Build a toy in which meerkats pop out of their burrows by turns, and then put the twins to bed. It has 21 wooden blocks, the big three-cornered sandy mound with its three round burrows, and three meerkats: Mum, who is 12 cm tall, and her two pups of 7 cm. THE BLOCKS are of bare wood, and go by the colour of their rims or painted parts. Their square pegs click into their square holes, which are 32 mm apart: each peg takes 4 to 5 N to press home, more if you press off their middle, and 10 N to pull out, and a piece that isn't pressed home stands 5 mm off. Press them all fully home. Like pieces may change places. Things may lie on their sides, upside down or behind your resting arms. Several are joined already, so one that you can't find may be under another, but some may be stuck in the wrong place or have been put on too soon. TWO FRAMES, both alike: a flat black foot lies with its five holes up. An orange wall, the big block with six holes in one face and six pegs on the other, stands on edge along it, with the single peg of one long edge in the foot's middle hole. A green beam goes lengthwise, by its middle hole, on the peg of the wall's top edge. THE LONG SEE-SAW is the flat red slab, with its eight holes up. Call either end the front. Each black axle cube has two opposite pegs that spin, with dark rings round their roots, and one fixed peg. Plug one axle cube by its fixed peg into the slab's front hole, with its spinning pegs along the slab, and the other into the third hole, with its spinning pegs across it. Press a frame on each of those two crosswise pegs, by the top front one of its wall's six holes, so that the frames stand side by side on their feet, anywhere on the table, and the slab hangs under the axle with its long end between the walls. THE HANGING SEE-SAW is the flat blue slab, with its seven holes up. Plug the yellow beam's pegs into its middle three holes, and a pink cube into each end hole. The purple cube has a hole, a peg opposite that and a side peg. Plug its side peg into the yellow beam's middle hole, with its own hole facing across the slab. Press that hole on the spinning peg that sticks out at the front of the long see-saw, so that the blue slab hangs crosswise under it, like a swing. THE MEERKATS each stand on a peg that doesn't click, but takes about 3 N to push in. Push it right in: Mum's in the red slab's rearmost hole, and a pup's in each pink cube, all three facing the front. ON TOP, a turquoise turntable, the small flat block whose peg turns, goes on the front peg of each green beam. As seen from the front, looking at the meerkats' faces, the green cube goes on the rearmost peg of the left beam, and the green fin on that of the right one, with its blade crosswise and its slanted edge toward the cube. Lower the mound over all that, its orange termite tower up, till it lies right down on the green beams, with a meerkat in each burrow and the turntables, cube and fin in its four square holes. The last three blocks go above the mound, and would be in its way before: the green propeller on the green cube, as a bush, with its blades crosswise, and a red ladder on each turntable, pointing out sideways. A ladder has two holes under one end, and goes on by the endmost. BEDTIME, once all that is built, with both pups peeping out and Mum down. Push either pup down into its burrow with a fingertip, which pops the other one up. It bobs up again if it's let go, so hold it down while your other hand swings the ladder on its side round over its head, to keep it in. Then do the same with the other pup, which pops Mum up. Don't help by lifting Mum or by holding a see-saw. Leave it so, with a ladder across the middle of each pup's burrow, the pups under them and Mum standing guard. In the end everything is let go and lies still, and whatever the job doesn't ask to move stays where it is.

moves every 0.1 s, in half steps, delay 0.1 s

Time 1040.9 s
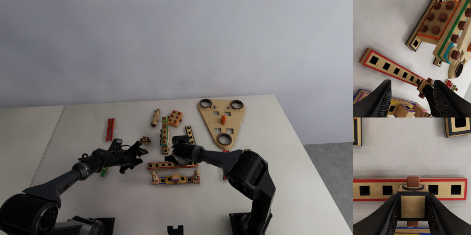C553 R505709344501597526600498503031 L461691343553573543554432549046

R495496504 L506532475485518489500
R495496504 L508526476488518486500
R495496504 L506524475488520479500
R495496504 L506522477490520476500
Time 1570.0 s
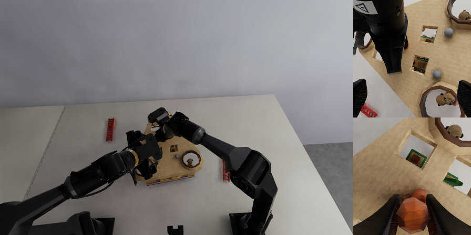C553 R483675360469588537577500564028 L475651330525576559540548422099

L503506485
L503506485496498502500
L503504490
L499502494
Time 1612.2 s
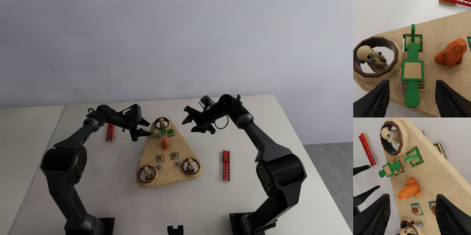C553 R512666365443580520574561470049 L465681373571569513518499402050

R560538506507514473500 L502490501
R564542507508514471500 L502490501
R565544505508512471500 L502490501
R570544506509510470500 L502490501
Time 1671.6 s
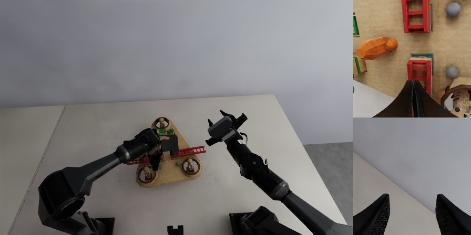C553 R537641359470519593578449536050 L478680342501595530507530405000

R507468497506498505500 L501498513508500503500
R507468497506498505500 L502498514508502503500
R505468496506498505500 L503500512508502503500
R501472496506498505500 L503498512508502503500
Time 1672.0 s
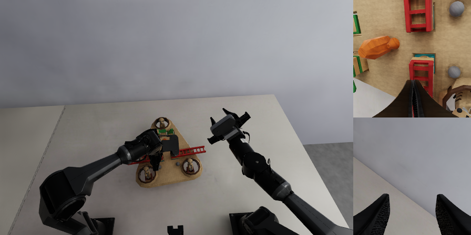C553 R539639360471518594579449534050 L478680342499595532507532405000

R496476495505496504500 L503498510506502502500
R496478495505496504500 L503498510
R496480495505496504500 L503498510
R495480494504496505500 L503498510
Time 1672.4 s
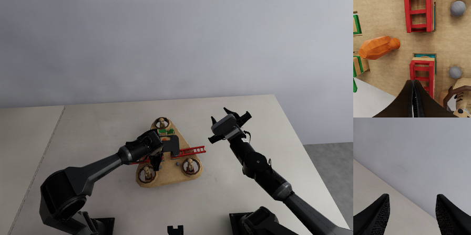C553 R540638360472517594579449533050 L478680343498595532507533406000

R495480494505496504500 L503498510
R495480494505496504500 L503496510
R495482494505496504500 L501496508
R495482494505496504500 L503496507
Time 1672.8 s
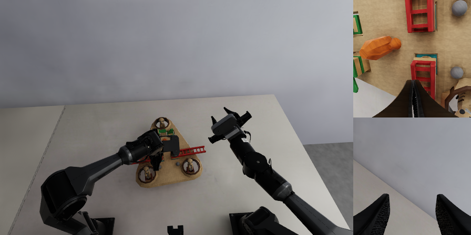C553 R540638360472517594579449533050 L478680343498594533506533406000

R495482494502496504500 L504496505
R495484494 L504496505
R495484494 L502496504
R495482494505496504500 L502496504
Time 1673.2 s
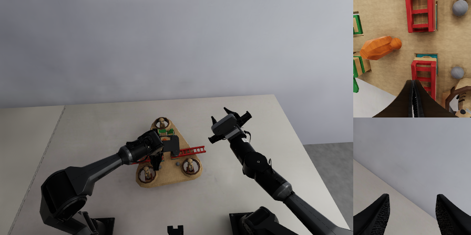C553 R540638360472517594579449533050 L478680343498594533506533406000

R495480494505496504500 L502496504
R495482494505496504500 L502498504
R495482494505496504500 L502498504
R495482494505496504500 L502498504
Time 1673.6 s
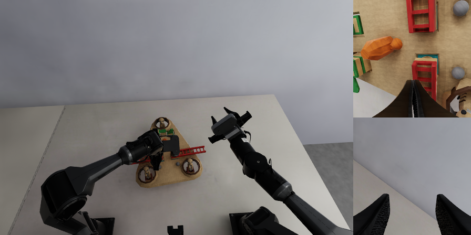C553 R540638360472517594580449533050 L478680343498594534506534406000

R495484494503496502500 L500498503
R495486494
R495486494
R495484494502496504500
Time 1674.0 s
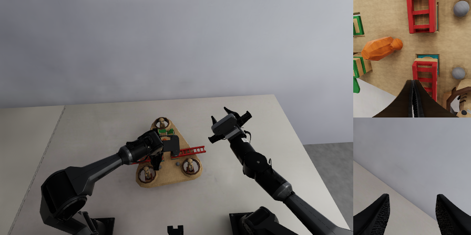C553 R540638360472516594580449533050 L478680343498594534506534406000

R495484494502496504500
R495484494502496504500
R495482494504496505500
R495482494505496504500
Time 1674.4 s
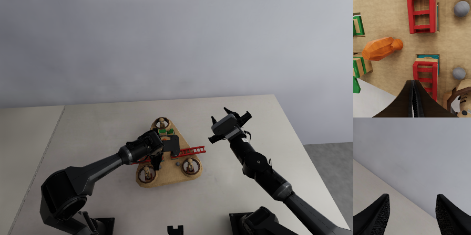C553 R540638360472517594580449533050 L479680344498594534506534406000

R495482494505496504500
R495482494503496502500
R495484494503496502500
R495484494503496502500
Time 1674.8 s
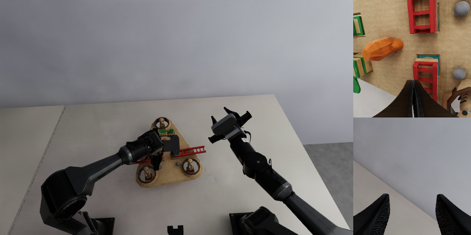C553 R540638360472517594579449533050 L479680344498594534506534406000

R495482494504496505500
R495482494505496504500
R495482494504496505500 L502508501
R495484494503496502500 L503518500
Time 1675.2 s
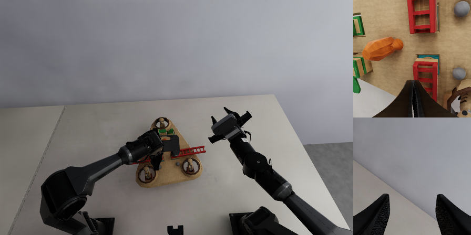C553 R540638360472517594580449533050 L479680344498594534506534406000

R495484494503496502500 L503528500
R495484494503496502500 L498534499499502502500
R495484494502496504500 L498534496
R495484494504496505500 L498530496
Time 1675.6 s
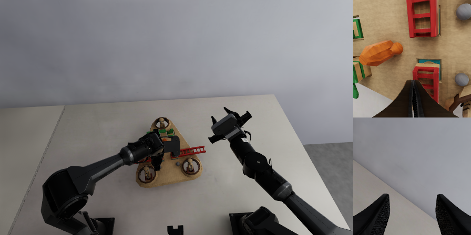C553 R540638360472517594579449533050 L479683344499594535505535407000

R495482494504496505500 L494532491495500504500
R494482495504496505500 L492538484491498506500
R495484494503496502500 L488546476487496508500
R495484494503496502500 L485550472485496507500
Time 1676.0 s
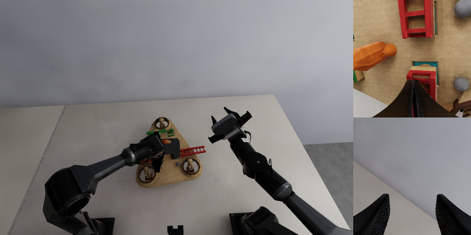C553 R540638360472517594580449533050 L479687344498594534504534406000

R495484494503496502500 L487540473487496505500
R495484494503496502500 L484540474487496508500
R495484494503496502500 L483536476487496508500
R495484494502496504500 L483534476487496508500
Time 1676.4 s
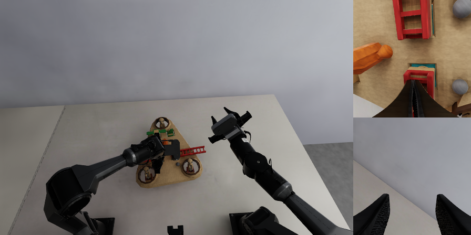C553 R540638360472517594579449533050 L479688344498594533504533406000

R494484495504496505500 L483534476487496508500
R494482495504496505500 L483534476487496508500
R495482494504496505500 L489516487494498505500
R495484494503496502500 L497496498499500502500
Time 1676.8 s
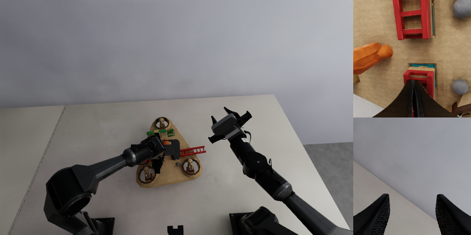C553 R540638360472516594580449533050 L479688344498594533504533406000

R495484494 L497480500502500501500
R495484494503496502500 L499464502503502500500
R495484494503496502500 L497458498
R495484494502496504500 L495452496
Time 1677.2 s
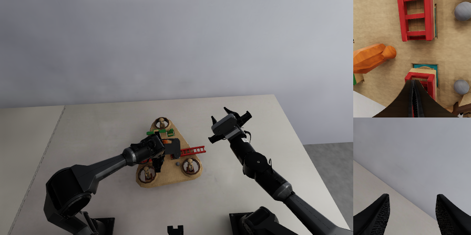C553 R540638360472517594580449533050 L480687344499594534505534406000

R495484494504496505500 L494464495499500502540
R494482495504496505500 L493478493499500502540
R494482495504496505500 L494490491497498500528
R495484494503496502500 L496492492498498499508
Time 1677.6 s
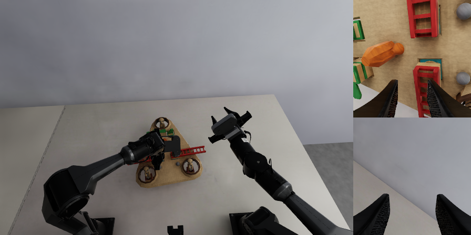C553 R540638360472516594580449533050 L479682345498594535503535406036

R495484494 L496492492
R495484494 L496492492
R495484494503496502500 L496492492
R495484494502496504500 L496492492
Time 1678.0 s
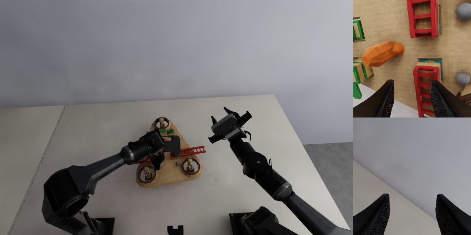C553 R540638360472517594580449533050 L479681345498594535503535406040

R495484494502496504500 L496496495
R494482495504496505500 L498498496
R494480495505496504500
R494482495505496504500
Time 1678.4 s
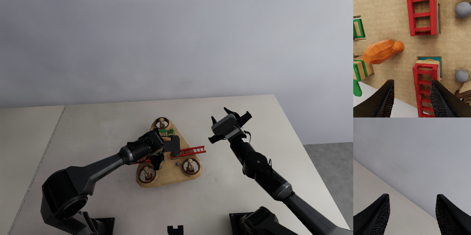C553 R540638360472517594580449533050 L479681344498594535504535406040

R495482494503496502500
R495484494503496502500
R495484494503496502500
R494482495504496505500
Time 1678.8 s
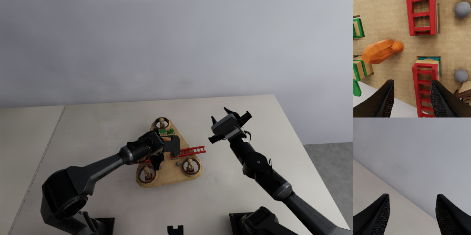C553 R540638360472517594579449533050 L479681344498594535504535406040

R494482495504496505500
R495482494505496504500
R495484494503496502500
R495484494503496502500
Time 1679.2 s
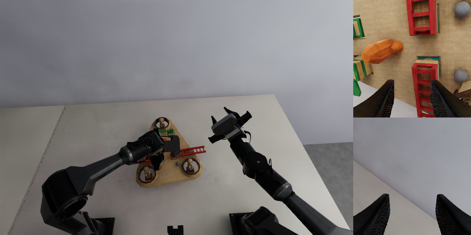C553 R540638360472516594580449533050 L479681344498594535504535406040

R495484494503496502500
R495484494503496502500
R495484494503496502500
R495484494504496505500 L501498498499500502461
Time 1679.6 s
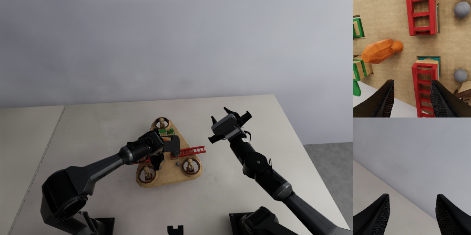C553 R540638360472517594579449533050 L479681344498594535504535406040

R495484494504496505500 L502496497497498500461
R495484494504496505500 L502496497497500500477
R495486494
R495486494
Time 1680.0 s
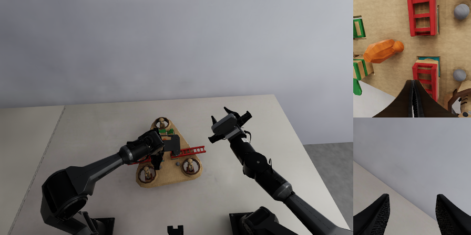C553 R540638360472516594580449533050 L479680344498594534505534406000

R495486494
R495486494
R495486494
R495486494
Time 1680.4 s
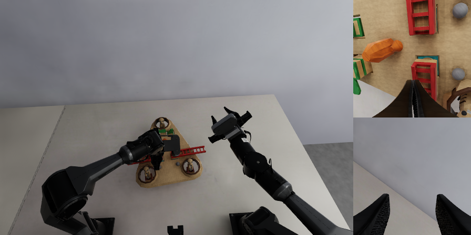C553 R540637360471516595580449533050 L479680344498594534505534406000

R495486494
R495486494
R495486494
R495486494
R495486494
R495486494
R495486494 L500514500
R495486494 L500524500
R495486494 L500530500
R495486494 L499534502503500500500
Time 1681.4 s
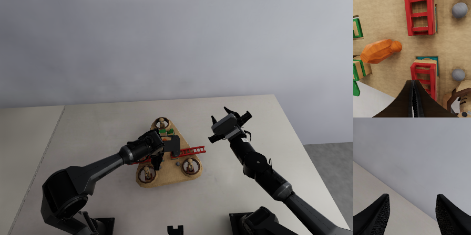C553 R540637360471516595580449533050 L479681343498594533504533406000

R495486494 L499532502
R495486494 L499528502
R495486494 L497530498499498502500
R495486494 L493536493496498502500
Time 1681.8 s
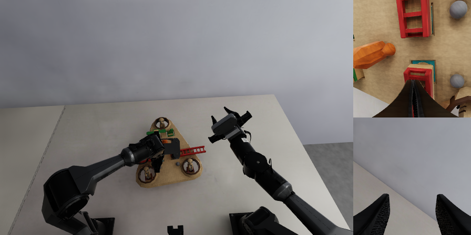C553 R540637360471516595580449533050 L479685343499594533504533406000

R495486494 L489542487492496504500
R495486494 L488548482489496505500
R495486494 L487540483489496505500
R495486494 L484540484490496507500
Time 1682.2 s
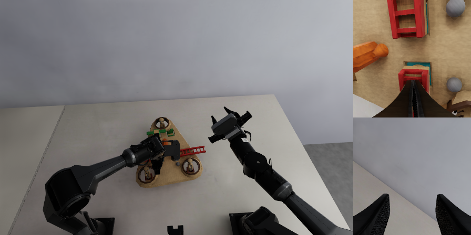C553 R540637360471516595580449533050 L479688342498595532505532405000

R495486494 L484538484490496507500
R495486494 L484538484490496507500
R495486494 L483536486490496507500
R495486494 L483536486490496507500
R495486494 L491518496496498505500
R495488496 L498498506504500501500
R495490496 L499482509504500501500
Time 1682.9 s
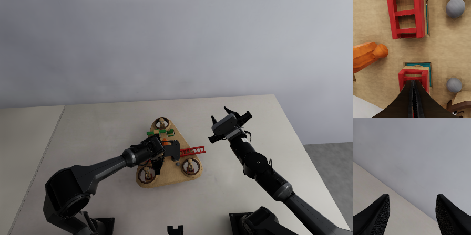C553 R540637360471516594580450533050 L479688342498595532505532405000

R495490496 L499466512506500499500
R495490496 L499458509
R495490496 L496454505
R495490496 L493466503503500500540
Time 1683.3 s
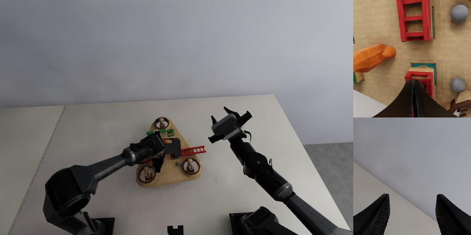C553 R540637360471516594580450533050 L480685343499594533504533406000

R497490498 L494478501503500500540
R495490496 L494488501503500500528
R495490496 L496488502503500500508
R495490496 L496490502
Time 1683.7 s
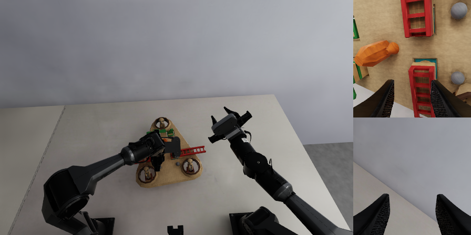C553 R540637360471516594580450533050 L479682343498594533504533406040

R496490495 L496488502
R495490496 L496490502
R497490498 L497490500
R495490496 L496490502
R495490496 L496490502
R495490496 L496490502
R495490496 L496490502
R495490496 L496490502
R495490496 L496490502
R495490496 L497492500
R495490496 L497494500
R495490496 L499496502
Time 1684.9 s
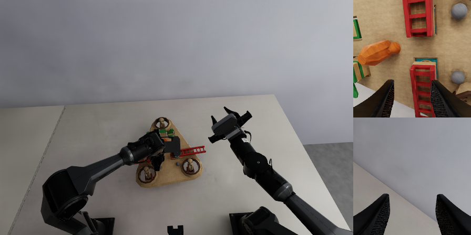C553 R540637360471516594580450533050 L479681343499594534504534406040

R495490496
R495490496
R495490496
R495490496 L493490500495498496500
R497490498 L488480496492498494500
R495490496 L481480492483496483500
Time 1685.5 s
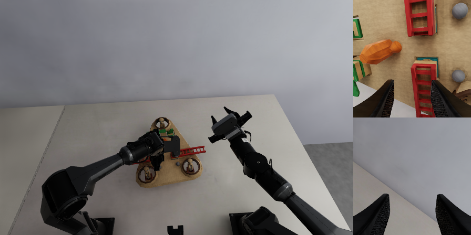C553 R540637360471516594580450533050 L479680344499594534505534406040

R495490496 L478486486476496475500
R497490498 L479486485472496467508
R495490496 L483484483472498463508
R495490496 L487482483475498462506
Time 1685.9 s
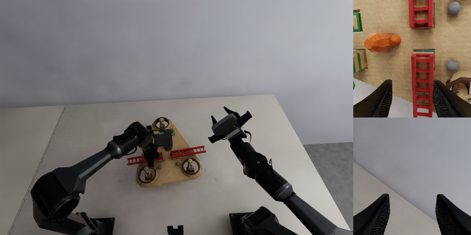C553 R540637360471516594580450533050 L475676343512597523512521403046

R497490498 L492478487479498460500
R497490498 L500492490484498474500
R495490496 L506508492488500486500
R495490496 L507520493489500495500
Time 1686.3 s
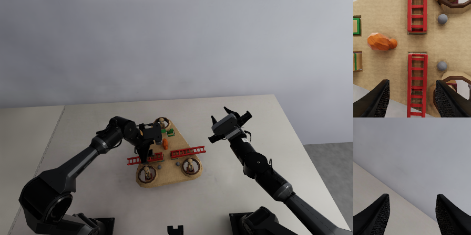C553 R540637360471516594580450533050 L473673342529595514516510402050

R497490498 L506526495490500497500
R495490496 L506532495488500499500
R495490496 L505530496490498500500
R497490498 L502524497492498501500
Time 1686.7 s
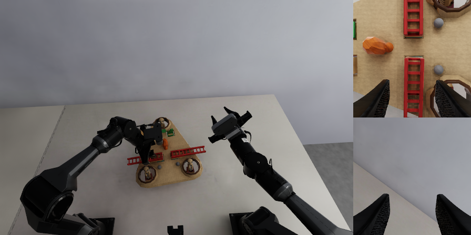C553 R540637360471516594580450533050 L475674342531594511516506401050

R495490496 L501520498493498500500
R495490496 L501518498
R497490498 L501516498
R497490498 L501516498
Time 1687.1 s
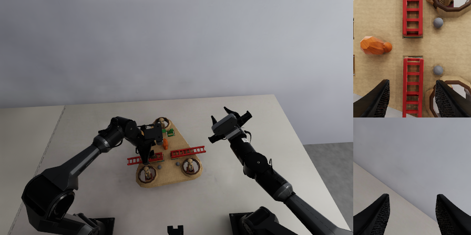C553 R540637360471516594580450533050 L475674342531594510516505401050

R495490496 L501516498
R495490496 L500516497
R495490496 L500516497
R495490496 L500514497
R495490496 L501512498
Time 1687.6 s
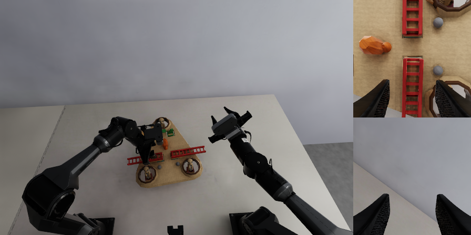C553 R540637360471516594580450533050 L475675342531594510516505401050

R497490498 L501512498
R497490498 L501510498
R495490496 L501508498
R498490496 L500506500
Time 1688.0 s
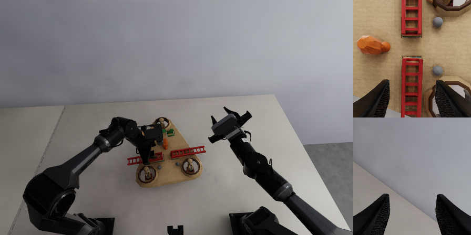C553 R539637360471516594580450533050 L475676341531595509516504401050

R498490496 L500506500
R497490498 L500506500
R497492498 L500506500
R497492498 L500506500
R497492498 L501506498
R497492498 L501506498
R497492498
R497492498
R497492498
